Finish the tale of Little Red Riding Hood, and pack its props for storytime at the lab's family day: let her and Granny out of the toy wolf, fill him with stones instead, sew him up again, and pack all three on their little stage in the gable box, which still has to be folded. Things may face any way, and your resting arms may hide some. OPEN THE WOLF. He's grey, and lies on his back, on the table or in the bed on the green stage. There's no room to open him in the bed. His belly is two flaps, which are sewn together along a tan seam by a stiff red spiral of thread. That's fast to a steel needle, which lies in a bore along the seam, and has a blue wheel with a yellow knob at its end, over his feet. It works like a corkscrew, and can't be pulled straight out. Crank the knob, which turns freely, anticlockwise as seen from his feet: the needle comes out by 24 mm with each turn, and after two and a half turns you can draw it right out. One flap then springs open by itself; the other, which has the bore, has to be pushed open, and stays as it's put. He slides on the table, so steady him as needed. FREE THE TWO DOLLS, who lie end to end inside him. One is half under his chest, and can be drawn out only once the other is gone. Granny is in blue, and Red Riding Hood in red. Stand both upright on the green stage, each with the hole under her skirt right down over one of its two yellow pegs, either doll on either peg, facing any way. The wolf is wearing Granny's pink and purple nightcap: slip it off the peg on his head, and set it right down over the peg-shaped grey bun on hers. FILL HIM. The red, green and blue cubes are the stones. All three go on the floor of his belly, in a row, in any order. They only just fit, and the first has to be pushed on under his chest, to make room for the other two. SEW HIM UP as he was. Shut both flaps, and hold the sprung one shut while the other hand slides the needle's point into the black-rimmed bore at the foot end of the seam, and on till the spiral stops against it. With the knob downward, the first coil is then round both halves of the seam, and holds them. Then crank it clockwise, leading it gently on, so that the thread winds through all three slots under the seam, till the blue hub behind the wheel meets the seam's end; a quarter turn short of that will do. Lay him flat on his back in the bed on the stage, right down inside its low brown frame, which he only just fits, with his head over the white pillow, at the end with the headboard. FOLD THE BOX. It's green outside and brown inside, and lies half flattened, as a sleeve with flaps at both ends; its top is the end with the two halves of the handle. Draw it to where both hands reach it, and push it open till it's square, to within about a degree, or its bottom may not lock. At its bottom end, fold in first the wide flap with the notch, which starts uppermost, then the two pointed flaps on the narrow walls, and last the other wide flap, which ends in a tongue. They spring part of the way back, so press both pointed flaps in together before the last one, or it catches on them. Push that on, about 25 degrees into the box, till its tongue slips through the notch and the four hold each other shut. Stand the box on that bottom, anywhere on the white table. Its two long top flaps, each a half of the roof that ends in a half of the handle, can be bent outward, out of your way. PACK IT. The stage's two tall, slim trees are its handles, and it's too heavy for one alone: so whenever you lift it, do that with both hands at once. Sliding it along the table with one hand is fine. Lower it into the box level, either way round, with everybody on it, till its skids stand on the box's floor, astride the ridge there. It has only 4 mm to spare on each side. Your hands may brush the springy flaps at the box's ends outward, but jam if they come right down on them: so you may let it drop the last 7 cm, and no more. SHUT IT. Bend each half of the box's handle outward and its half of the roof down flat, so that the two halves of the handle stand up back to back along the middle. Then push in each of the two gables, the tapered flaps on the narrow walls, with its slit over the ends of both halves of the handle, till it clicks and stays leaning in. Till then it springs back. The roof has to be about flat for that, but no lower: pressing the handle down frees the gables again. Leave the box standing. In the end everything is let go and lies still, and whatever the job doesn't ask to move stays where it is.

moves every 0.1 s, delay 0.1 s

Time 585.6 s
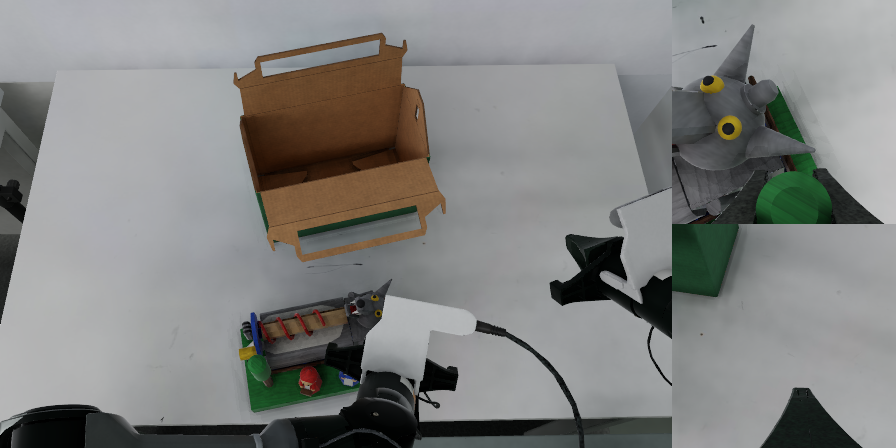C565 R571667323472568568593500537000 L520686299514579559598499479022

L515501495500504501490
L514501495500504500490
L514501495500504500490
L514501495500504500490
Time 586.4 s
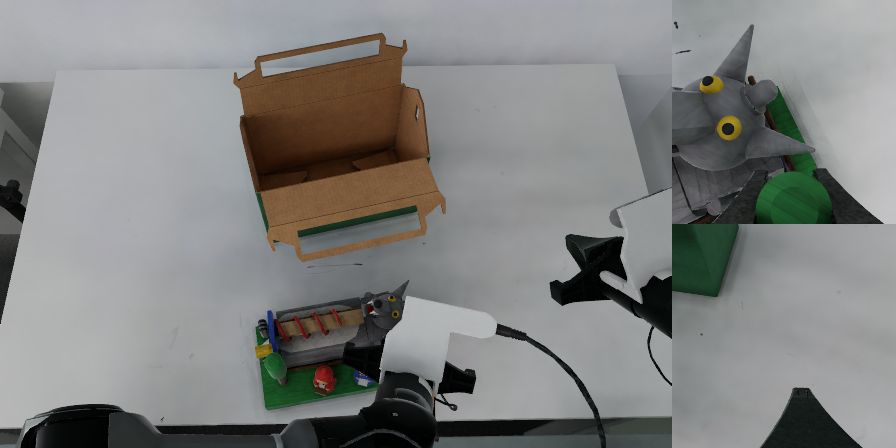C565 R571667323472568568593500537000 L525686299515579559597499477022

L508501496500503500490
L508501496500503500490
L507502496500503500490
L507502496500503500490
L507501496
L507501496500503500490
L507502496
L507502496500503500490
L507502496
L507501496500503500490
L507501496500503500490
L506502496
L506502496
L506501496
L506501496
L506501496
L506502496
L506502496
L505502496
L504501497
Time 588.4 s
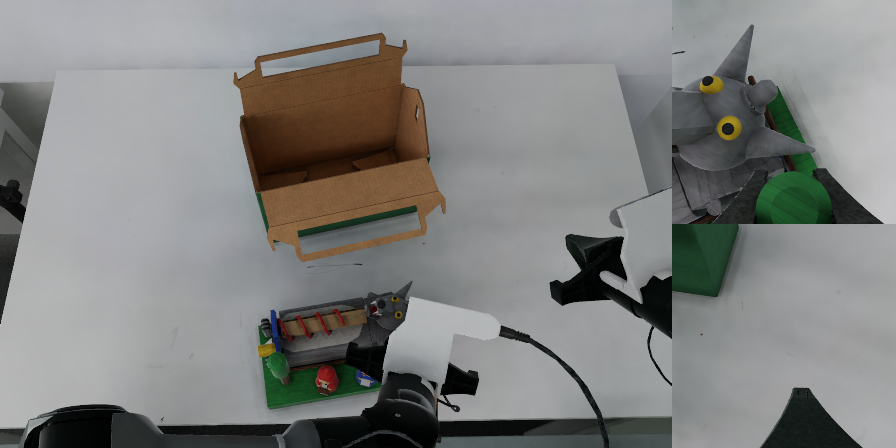C565 R571667323472568568593500537000 L525686299516579559597499476022

L504501497
L503501497500501500521
L502501498500501500521
L500502499500500501513
L494502502501499503500
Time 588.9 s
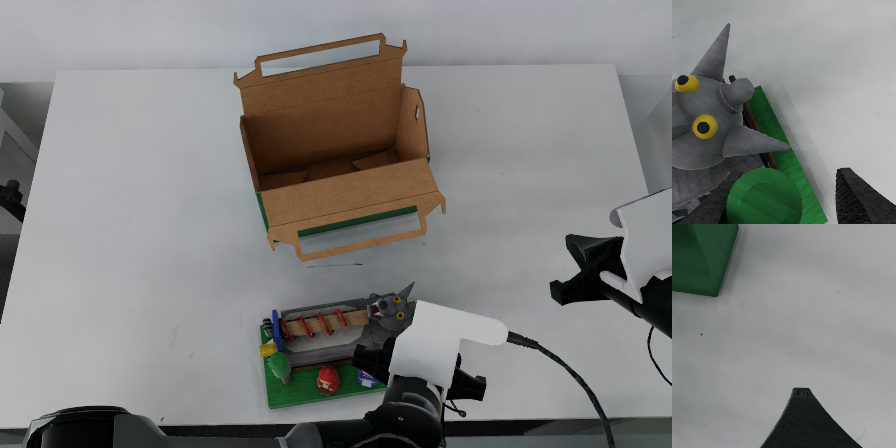C565 R571667323472568568593500537000 L528686297519579558596496473041

L494502502501498503500
L494503502500498503500
L494502502501498503500
L494502502501499503500
L494502502500498503500
L494502502500498503500
L494502502501498503500
L494502502
L493502502
L493502502
L494502502
L494502502
L493502502
L493503502
L494502502
L494502502
L494502502
L493502502
L494502502
L494502501
L494502502
L494502502
L494502502
L494502502
L494502502
L494502502
L494502502
L494502502
R486496496501499497540 L492489494500499501500
R472493493501498494540 L491476487
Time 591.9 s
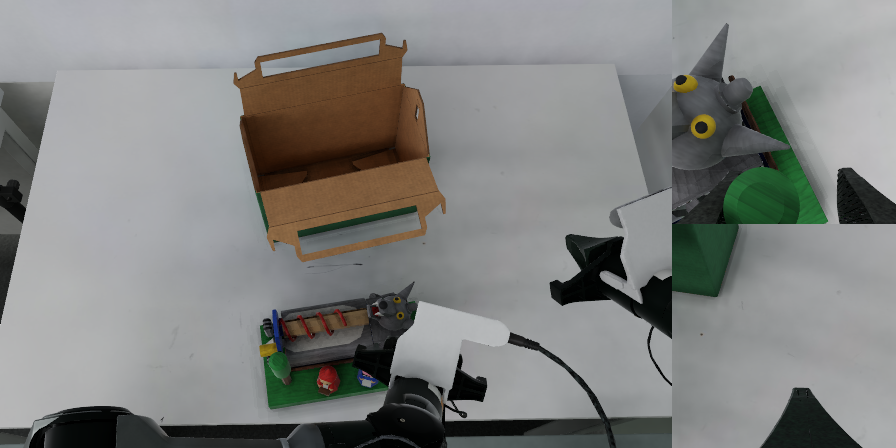C565 R570667323472568568593500538006 L528686297519579558596498473042

R468491491502498493533 L490469484500500500500
R469492488504498494513 L482469489501503499500
R470493487507498496500 L475475494503506499500
R469494486509497497500 L469480498504507500500
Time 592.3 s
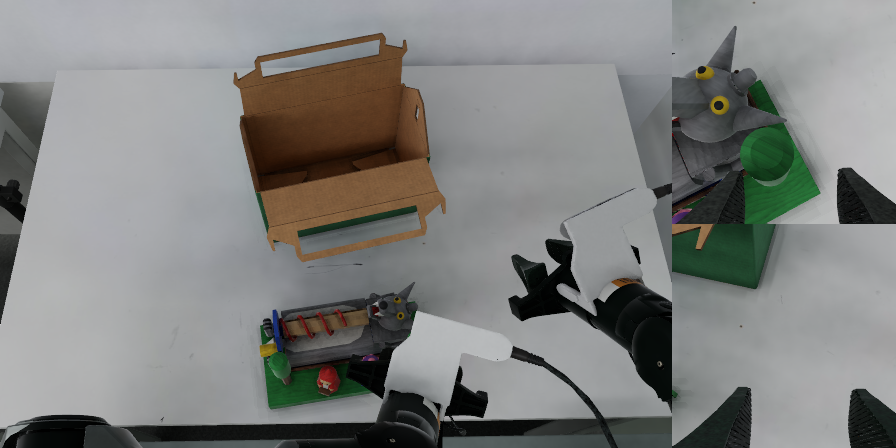C565 R557667319472570565590496543044 L525677292521578558595496470042

R479497491508499497500 L476488500503506500500
R481501490509497499500 L475491501504507500500
R478503486509494501500 L473493501504509499500
R473505482510492502500 L468494501505511499500
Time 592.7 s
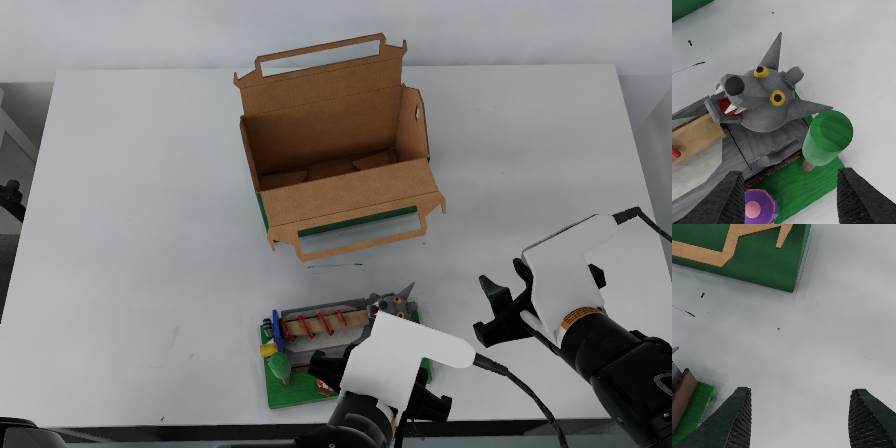C565 R548668313470568567589494545044 L516672292526576559593497464042

R479503487510493501500 L475496501504509499500
R479504487510492503500 L474499501505509499500
R477506483509490504500 L470502501505510499500
R474508478508487505500 L465504500506512499500
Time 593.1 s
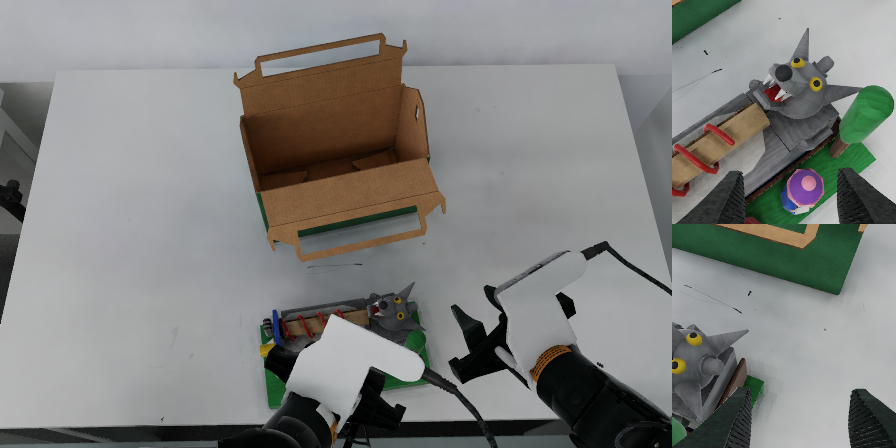C565 R540672306463564567586496551044 L506669291535573559588496454042

R482504486508490503500 L476504500505509499500
R482504485508489503500 L475509499505510499500
R481506482507488504500 L472512498506511499500
R480508479507487504500 L469515497506511499500
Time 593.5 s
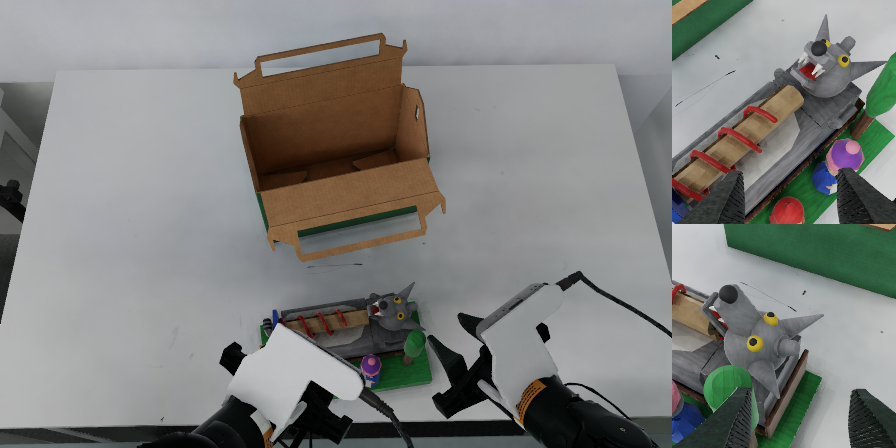C565 R533676298451559564580501560044 L496670290544568558582495443042

R486504487507490503500 L480512498504508500500
R494499496507494500500 L485513498504507501500
R499496503507496498500 L488514498503507501500
R501496505507497497500 L488516497503507501500
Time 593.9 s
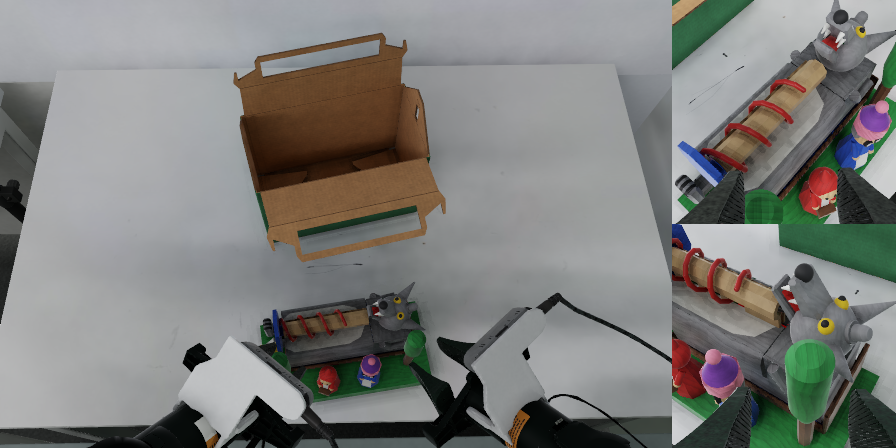C565 R528679293442556559574506566044 L487672289551564558577496436042

R502496505507498497500 L491515497503506501500
R502497505507498497500 L493513498502505502500
R503497505507498496500 L495512498502504502500
R503497506507499496500 L496511498502504502500
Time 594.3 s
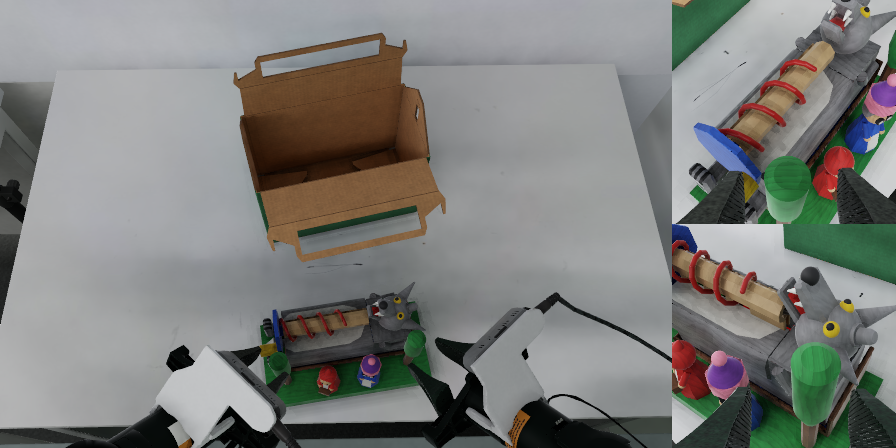C565 R528678292441556559574506567044 L483674289556561557573497432042

R503497506507499496500 L496512497501504502500
R503497506507499496500 L497512497501504502500
R504497507507499496500 L498511498501504503500
R504497507507499496500 L500510499500502503500
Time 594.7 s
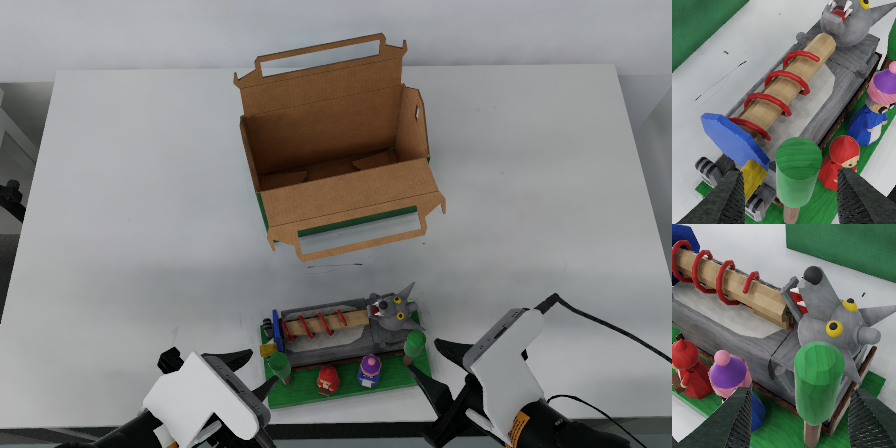C565 R528678292441555559574507567044 L480675288558558556571497430042

R504497507507499496500 L502509499499502503500
R503497506507499496500 L504509498499501503500
R503497506507499496500 L504509498499501503500
R503497506507499496500 L503509498498501503500
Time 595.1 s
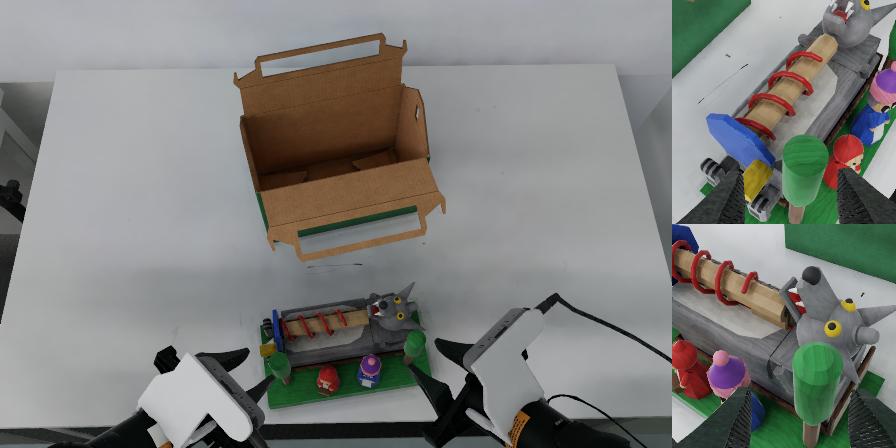C565 R528678292441555559574507567044 L479675288559557557570497429042

R504497507507499496500 L503510499498501503500
R504497507507499496500 L503510499498501503500
R504497507508499496500 L503509498498501503500
R504497507507499496500 L503509498499501503500
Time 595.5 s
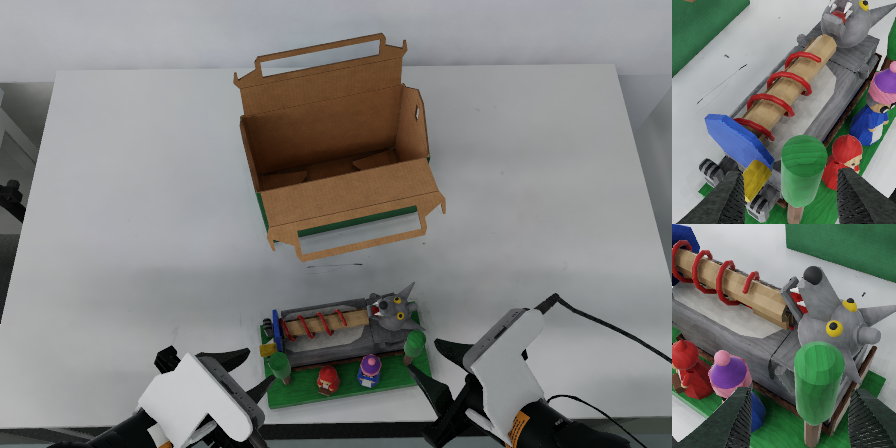C565 R528678292441555559574507567044 L480675288559557556570497429042

R504497507507499496500 L503509498499501503500
R504497507508499496500 L503509499498500503500
R504497506507499496500 L503509499498500503500
R503498506507499496500 L503509499499500503500
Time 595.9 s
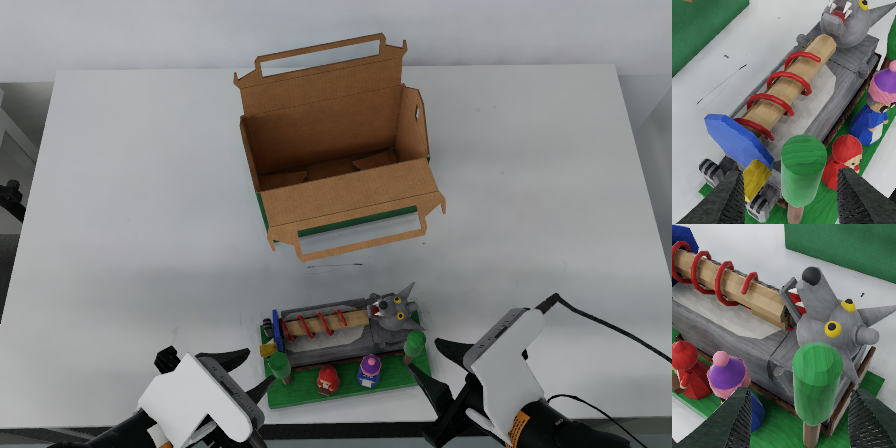C565 R528678292441555559574507567044 L480675288560557556570497429042

R504498506507498496500 L503509499498500503500
R504498506507499496500 L503509499499500504500
R504498507507499495500 L503509499499501504500
R503498506507499496500 L502509499498500504500
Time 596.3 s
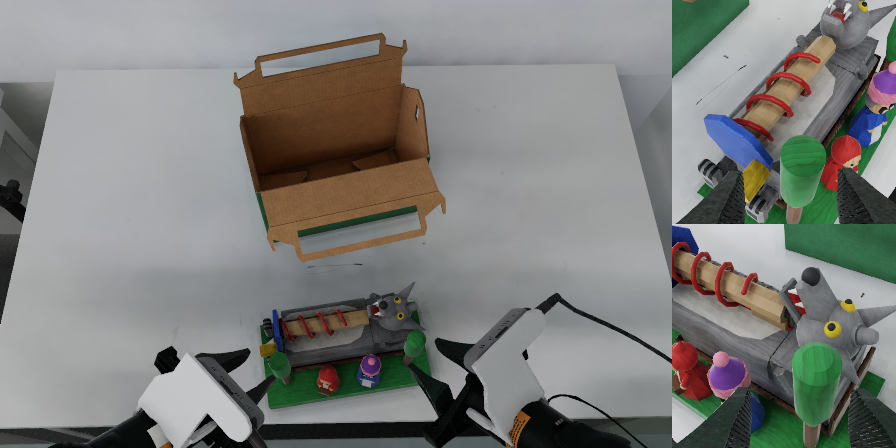C565 R528678292441555559574507567044 L480675288560557556570497429042

R504497507508498495500 L503509499499500504500
R504497506507499496500 L503509499498501503500
R504497507507499495500 L503509499498500503500
R503498506507499496500 L504509499499501503500
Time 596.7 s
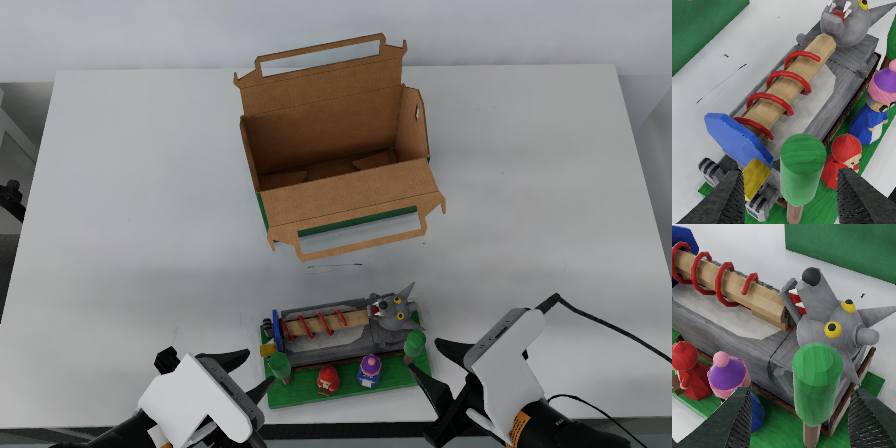C565 R528678292441555559574507567044 L479675288559557556570497429042

R504498506507499496500 L504509498498501503500
R504497506507499496500 L503509499499501503500
R504498507507499495500 L503509499499501503500
R504498507507499495500 L504509498498501503500
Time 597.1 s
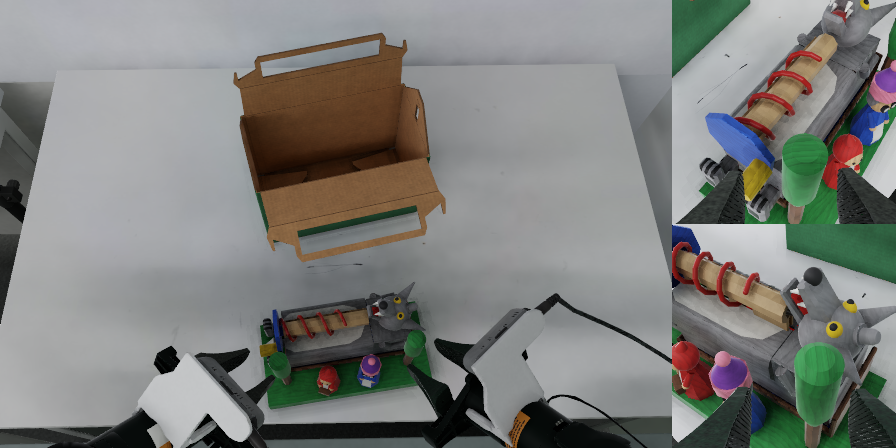C565 R528678292441555559574507567044 L479675288559557556570497429042

R504497507507499496500 L505507498498501503500
R503496507507499496500 L505506498498501502500
R503496507507499496500 L505507498498501502500
R503496506507498496500 L505506498
R503496506507498496500 L505506498
R503496506507499497500 L505506498
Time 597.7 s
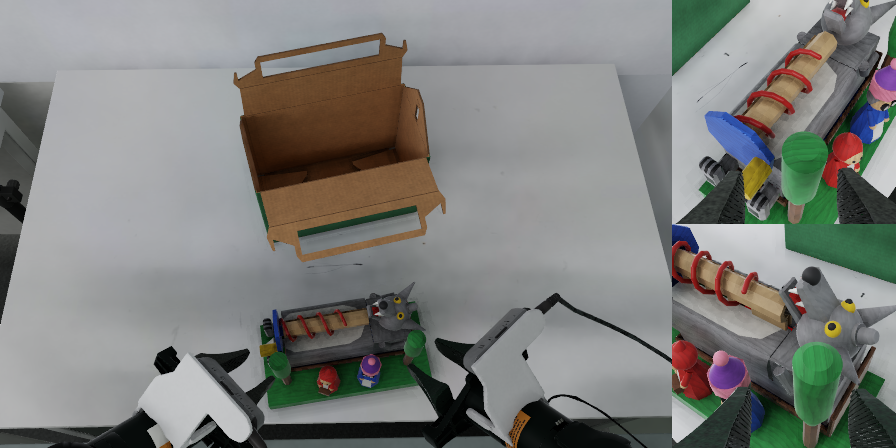C565 R528678292441555559574507567044 L479675288559558556570497429042

R502495506507499497500 L505506498
R502495506507499497500 L505506498
R502496506507498496500 L505506498
R503496507508499496500 L505506498
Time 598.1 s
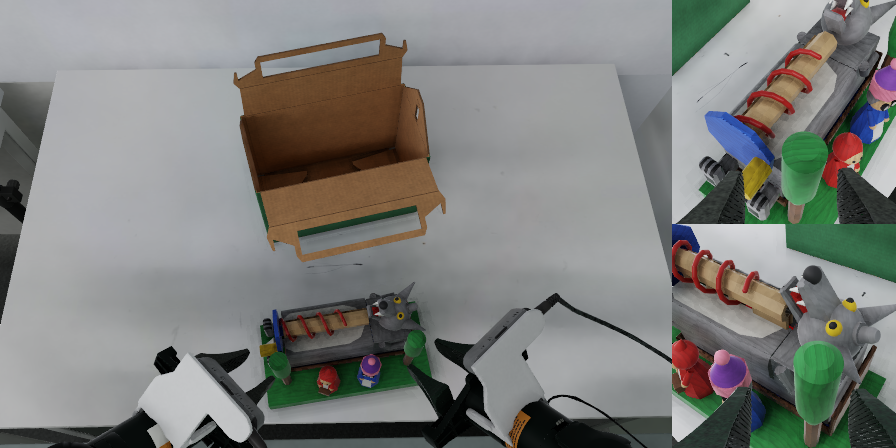C565 R528678292441555559574507567044 L479675288559558556570497429042

R503496507508499496500 L504506499
R503496507507499496500 L504506499
R503496507507499496500 L505506498
R503496507507499496500 L505506498
R503496507507499496500 L505506498
R503496507507499496500 L504506499
R503496507507499496500 L504506499
R503496507507499497500 L505506499
R503496507507499497500 L505506498
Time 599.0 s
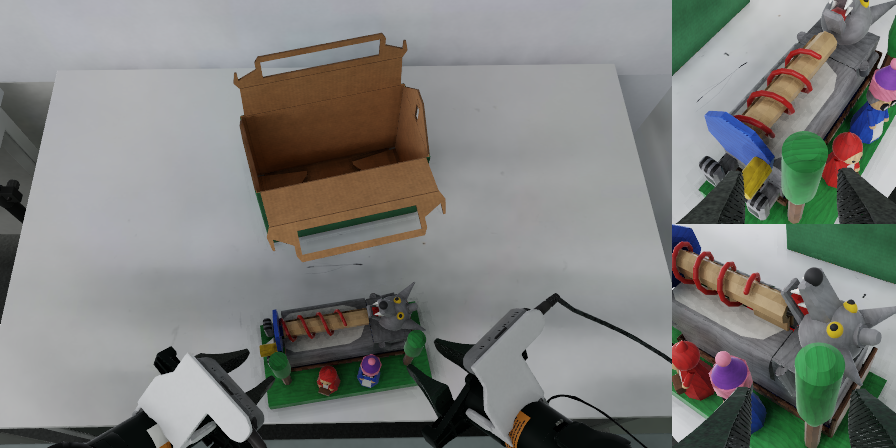C565 R528678292441555559573507567044 L479675288559558556570497429042

R503496506506499497500 L505506498
R502497505506499497500 L505507498
R502497504506498497500 L505506499
R502497504506499497500 L504506499
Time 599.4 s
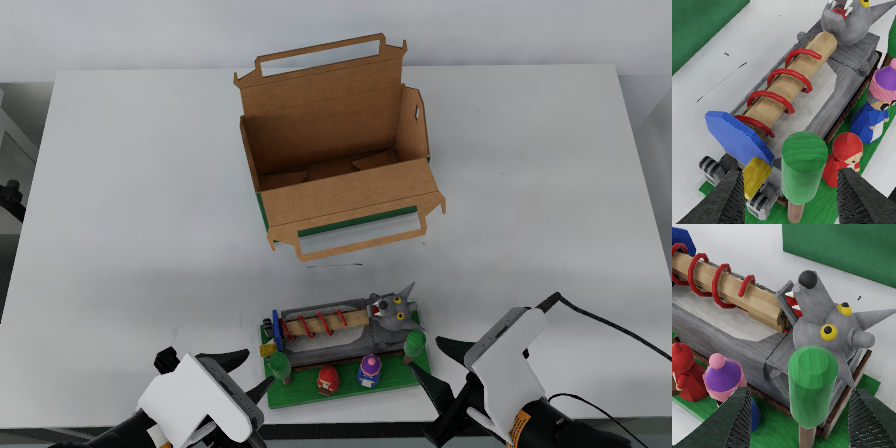C565 R528678293441555560574506567044 L479675288559558556570497429042

R502497504506499497500 L505506498
R502497504505499497500 L505506498
R503498505505500497500 L505506498
R503498505505499497500 L505507499
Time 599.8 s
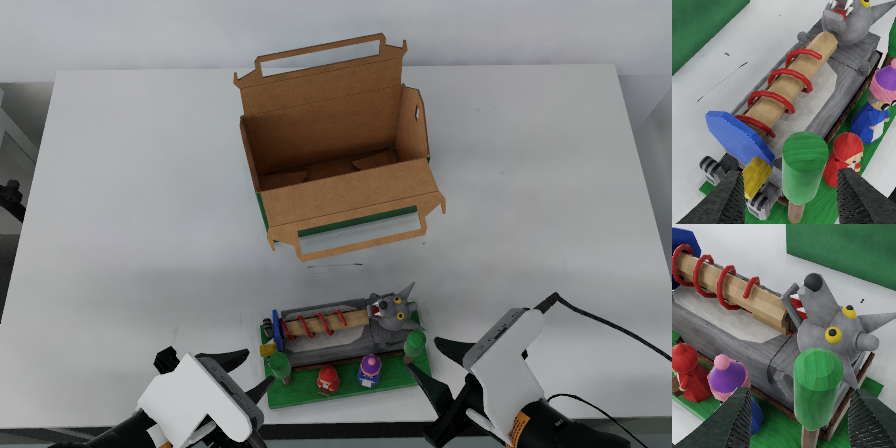C565 R527678293441554559573505568044 L479675288559558556570497429042

R504499505505500497500 L505507499
R504500505505500496500 L505506498
R503500505505500496500 L505506498
R504500505505500496500 L505506498
R504499505505500497500 L504507499
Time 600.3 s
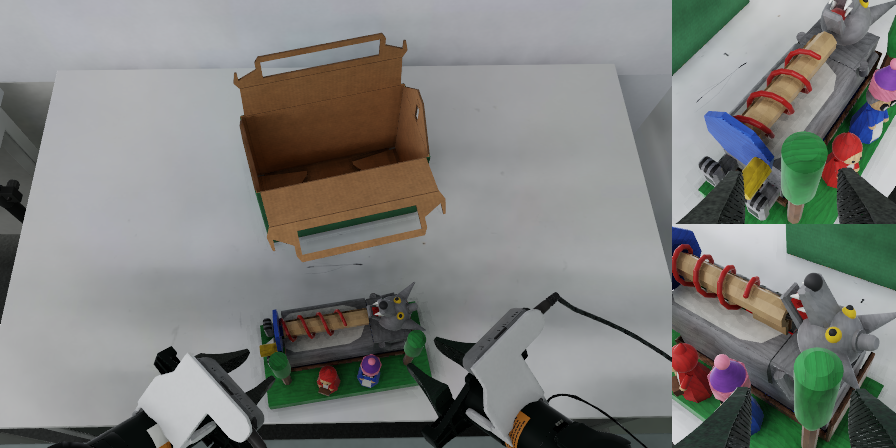C565 R527678292441554559573505568044 L479675288559558556570497429042

R504499505505500497500 L504506499
R504499505505500496500 L504507499
R504499506505500496500 L504507499
R504499506505500496500 L505507498
R504499505505500497500 L505506498
R504499505505500497500 L505507498
R504499505505500497500 L504507499499501503500
R504499505505500496500 L504507499
R504499505505500496500 L504507499
R504499505505500496500 L504507499
R504499506505500497500 L504507499
R504499506505500497500 L505506499
R504499505505500497500 L505506498
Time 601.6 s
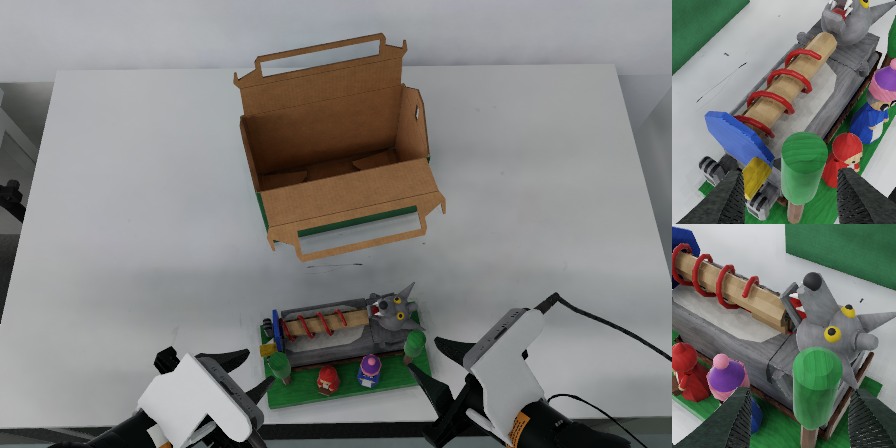C565 R528678293441554560573505568044 L479675288559558556570497429042

R503499505505499497500 L505507498
R503499505505499497500 L504507499
R503499504505499496500 L504506499
R503499504505499497500 L504506499
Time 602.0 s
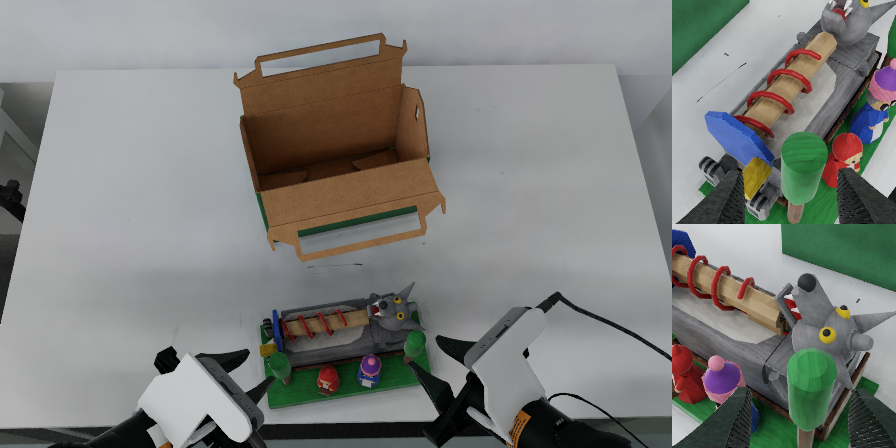C565 R528678293441554560574505567044 L479675288559558556570497429042

R502499504505499497500 L504507499
R503500504504499497500 L504507499
R503500504505499496500 L505507498
R502500504505499496500 L505507498
R502499503504499497500 L504507499
R503499504505499497500 L504507499
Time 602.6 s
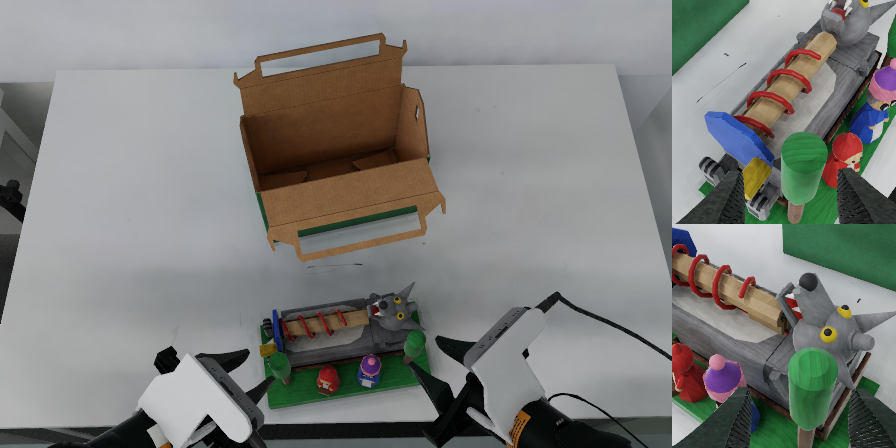C565 R528678293441554560573505568044 L479675288559558556570497429042

R504499504505499497500 L504507499
R504500504505500497500 L504506499
R504500504505500496500 L504506499
R504499504505500497500 L505506498
R504499506505500496500 L504506498
R504499506505500497500 L504506499
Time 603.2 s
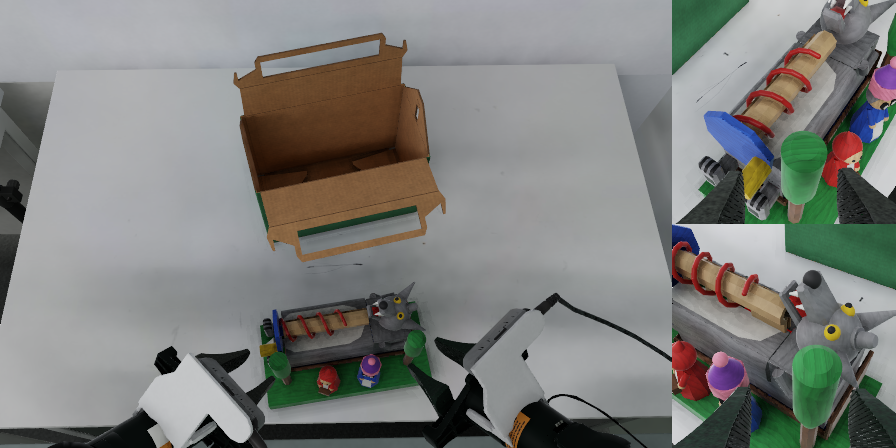C565 R528678292441555559573505568044 L479675288559558556570498429042

R504499506505500496500 L504505499
R504499505505500497500 L504505499
R504499505505499497500 L504506499
R504499505505499497500 L504505499
R503499505505499497500 L504506498
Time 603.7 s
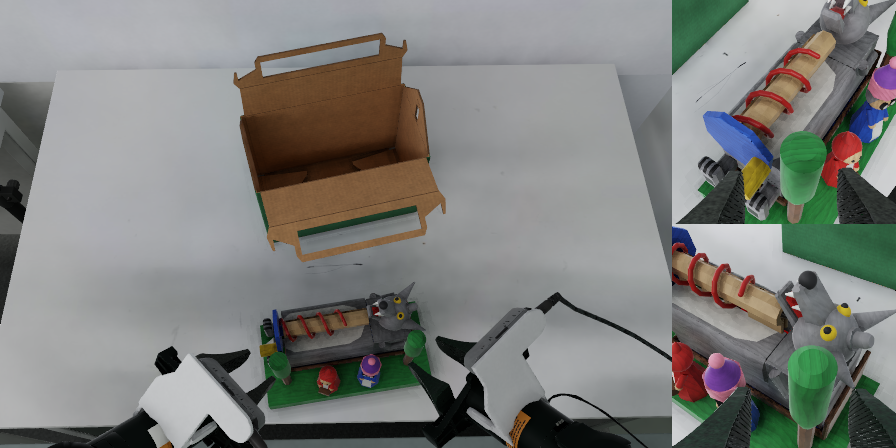C565 R528678293441554560574505568044 L479675288559558556570498428042

R502499503505499497500 L504506498
R502499503504499497500 L504506499
R502499503504499497500 L503506499
R503499504505500497500 L503506499
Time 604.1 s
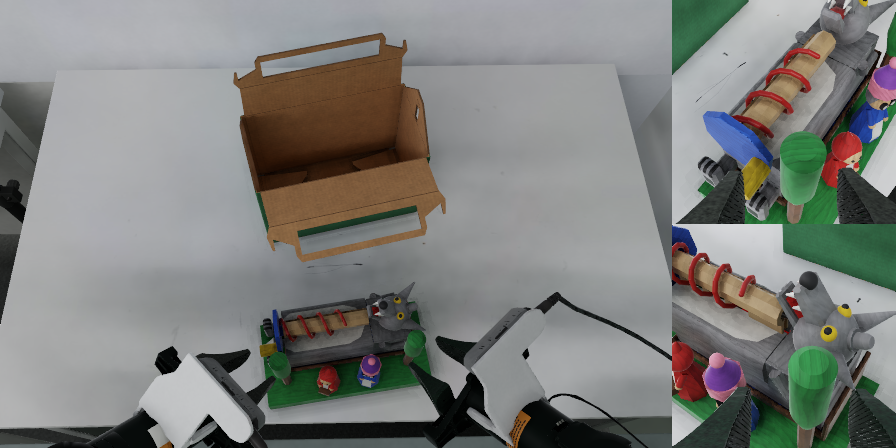C565 R528678293441554560573505568044 L480675288559558556570498429042

R503499505505500497500 L504506499
R504499505505500497500 L503506499
R504499506505500496500 L504505499
R504499506505500496500 L504505499
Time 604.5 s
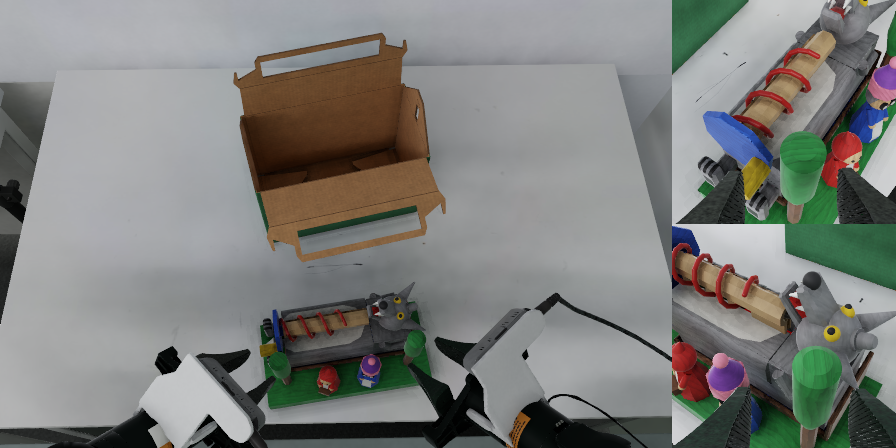C565 R528678293441554560573505568044 L480675288559558556570498429042

R504499505505500496500 L504505499
R504499505505500497500 L504506498
R504499505505500497500 L504505498
R504499505505500496500 L504505499
R504499505505500496500 L503505499
R504499506505500496500 L503505499
R504499506505500497500 L503505499
R503498505505499497500 L503505499
R502498504505499497500 L503505499
R501498503505499497500 L503505499
R501498503504499497500 L503504499
R502498504505499497500 L503502499
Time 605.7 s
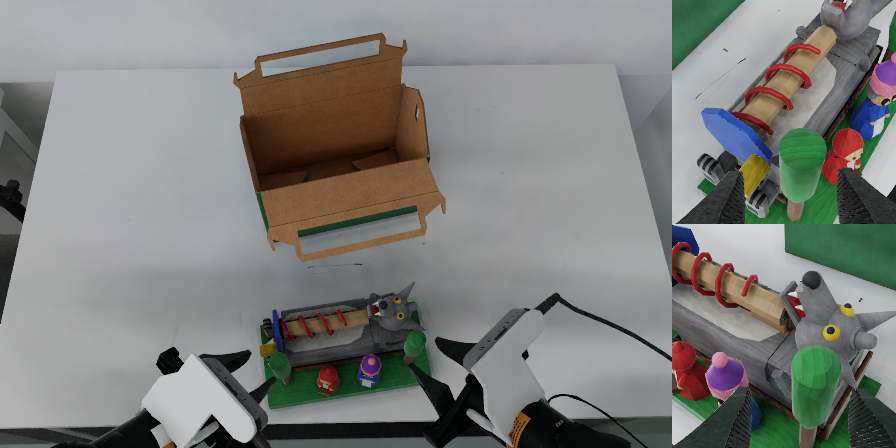C565 R528678292441554559573505568044 L480676288558559556570498429042

R503498505505499497500 L502501499
R503498505505500497500
R503498505505499497500
R502498504505499498500
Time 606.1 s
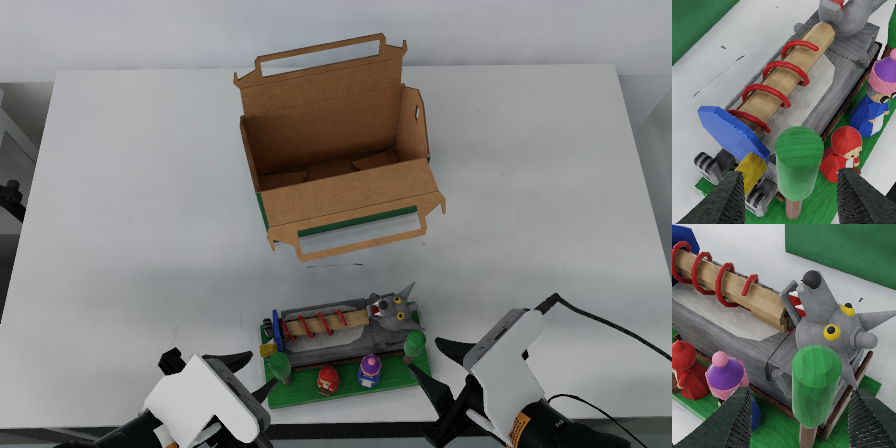C565 R528678292441555559573505568044 L480677288558559555570498428042

R502498505505499497500
R502498504504499497500
R502498504505499497500
R502498504505499498500
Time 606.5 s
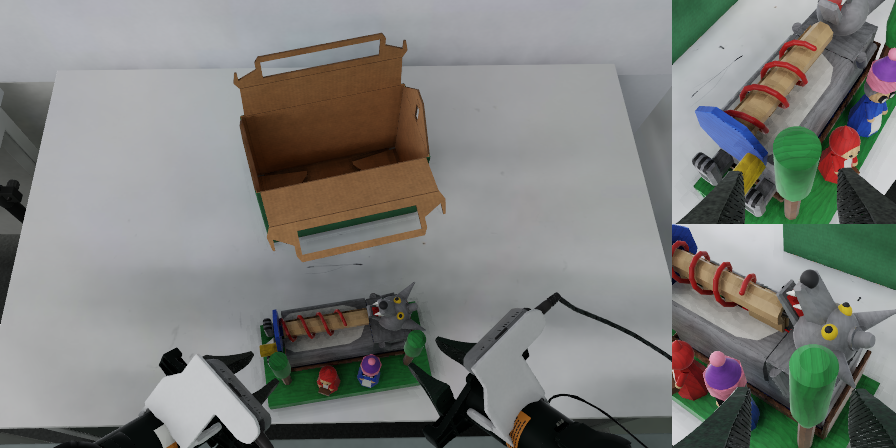C565 R528678293441555560573504568044 L480677288559559555569498428042

R501497504505499498500
R501497504505499498500
R502498504505499497500
R501498504505499498500
